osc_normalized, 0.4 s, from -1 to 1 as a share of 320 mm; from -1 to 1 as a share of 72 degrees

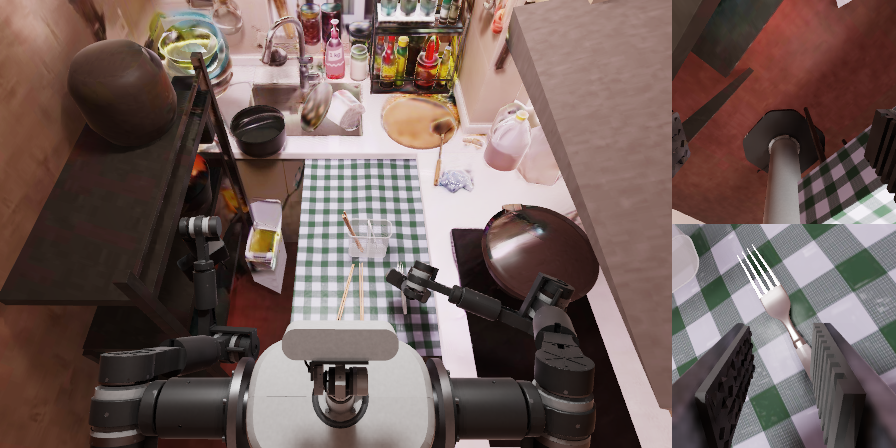R 489 -225 74, 55 -7 -83, -47 -85 -23, 25. L 479 424 147, 1 0 -100, 65 -76 1, 80. Camera -132 1 1359, 56 1 -83, 0 -100 -1

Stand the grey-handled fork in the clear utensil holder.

[-0.158, -0.003, -0.043, -0.183, -0.119, 0.302, 0.40, 0.000, 0.000, 0.000, 0.000, 0.000, 0.000, -1.00]
